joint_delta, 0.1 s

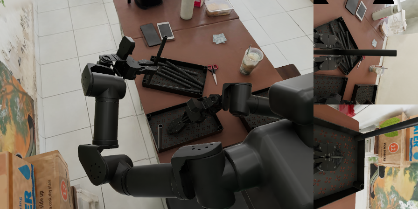R joints -30 -18 62 -107 -10 46 37, 314 202 21, -3 76 -65, 100 5 1, 0. L joints -35 53 -15 -100 23 42 -72, 519 218 238, 27 -77 -58, -94 -34 2, 15. Camera -78 385 987, 48 -14 -86, -29 -96 0

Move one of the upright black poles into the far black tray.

R500501502502500509500500 L286440343611412539407485
